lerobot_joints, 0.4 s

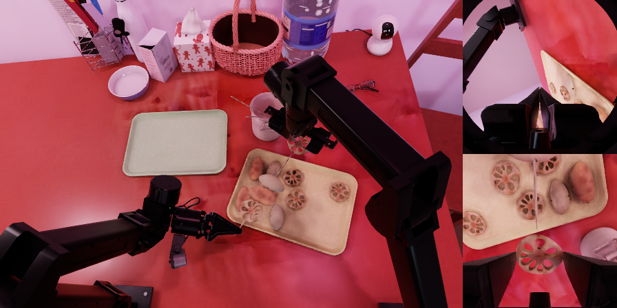R joints 31 131 128 -84 7 68, 392 -81 135, 9 -7 -99, 58 81 -1, 56. L joints -25 85 21 22 63 146, 184 57 96, -5 -95 -31, 31 28 -91, 1. Camera 2 -4 778, 48 11 -87, 7 -99 -9
{"right_j1.pos": 30.9, "right_j2.pos": 131.1, "right_j3.pos": 127.7, "right_j4.pos": -84.2, "right_j5.pos": 6.7, "right_j6.pos": 67.8, "right_grip.pos": 63, "left_j1.pos": -24.6, "left_j2.pos": 85.2, "left_j3.pos": 21.1, "left_j4.pos": 21.9, "left_j5.pos": 62.7, "left_j6.pos": 146.2, "left_grip.pos": 1}

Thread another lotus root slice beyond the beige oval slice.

{"right_j1.pos": 31.2, "right_j2.pos": 130.8, "right_j3.pos": 126.8, "right_j4.pos": -83.9, "right_j5.pos": 6.7, "right_j6.pos": 68.5, "right_grip.pos": 59, "left_j1.pos": -24.6, "left_j2.pos": 85.2, "left_j3.pos": 21.1, "left_j4.pos": 21.9, "left_j5.pos": 62.7, "left_j6.pos": 146.2, "left_grip.pos": 0}
